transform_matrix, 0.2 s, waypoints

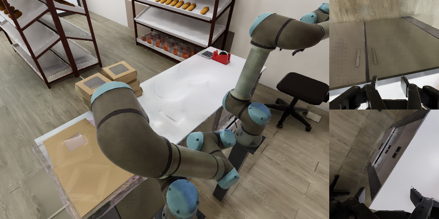R 113 -891 689, 31 -6 -95, 83 50 24, 87. L 186 77 429, 57 15 -80, 3 98 21, 50. Camera -142 542 1275, 51 -52 -68, -71 -70 0
right matrix: -0.462 0.831 0.310 0.113 0.862 0.503 -0.063 -0.891 -0.208 0.239 -0.949 0.689; gripper: 0.087
left matrix: -0.818 0.029 0.574 0.186 0.142 0.978 0.153 0.077 -0.557 0.207 -0.804 0.429; gripper: 0.050

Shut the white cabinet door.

right gripper: 0.088
left matrix: -0.841 -0.001 0.540 0.152 0.045 0.996 0.072 0.056 -0.538 0.085 -0.838 0.475; gripper: 0.087
